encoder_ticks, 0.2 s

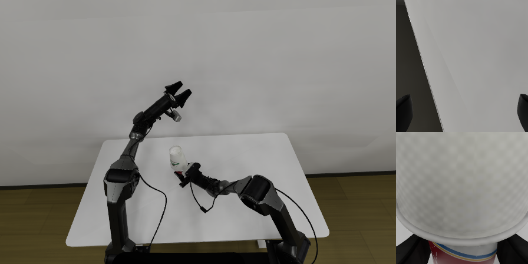R joints 48 130 -66 -2 -41 -1, 369 121 94, 60 75 -28, 78 -63 -1, 57. L joints -7 126 -121 61 -58 93, 551 74 464, 45 -80 39, 89 38 -25, 98. Camera -62 19 923, 63 0 -78, -3 -100 -3
2596,3524,1298,2026,1583,2041,57,1974,3486,673,2739,1388,3110,98

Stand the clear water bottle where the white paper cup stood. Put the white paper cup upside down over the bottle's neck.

2611,3567,1277,2051,1538,2018,53,1974,3486,673,2739,1388,3110,99
